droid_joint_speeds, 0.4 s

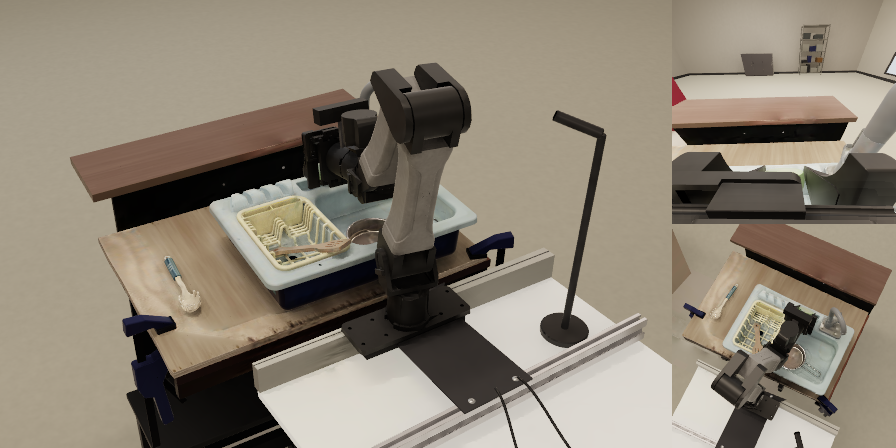R joints -11 79 14 51 -8 -1, 352 -44 107, 97 -4 -23, -5 -100 -1, 57. Camera -832 593 911, 72 -40 -57, -49 -87 0

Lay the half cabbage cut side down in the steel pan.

[0.00, 0.00, 0.01, -0.04, -0.01, 0.01, 0.51]
